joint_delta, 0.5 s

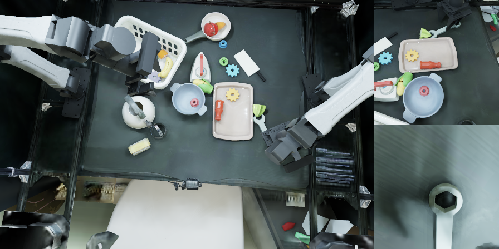R joints 34 91 51 -52 0 -69, -133 -270 33, 3 -2 -100, -42 91 -3, 57. L joints -1 74 77 -46 0 -1, -43 125 257, -9 -74 -67, -99 11 1, 73. Camera -305 21 937, 20 1 -98, 3 -100 -1

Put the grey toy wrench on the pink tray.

R503520477558502511501
